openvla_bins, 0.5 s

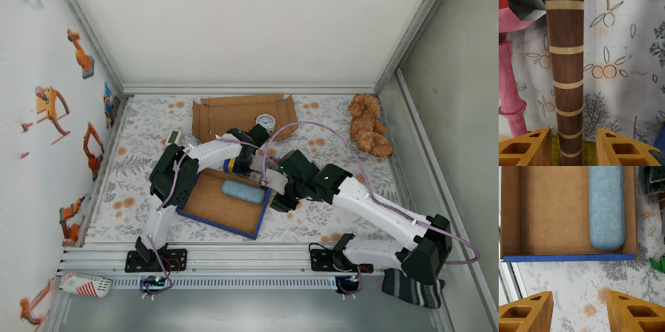R 82 98 848, -46 29 84, 33 -82 46, 36. L -16 6 1051, 2 31 95, -23 93 -30, 30. Camera 946, 0 -50 -87

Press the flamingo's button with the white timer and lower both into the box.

128 128 128 128 128 128 99 105 106 111 127 117 99 86
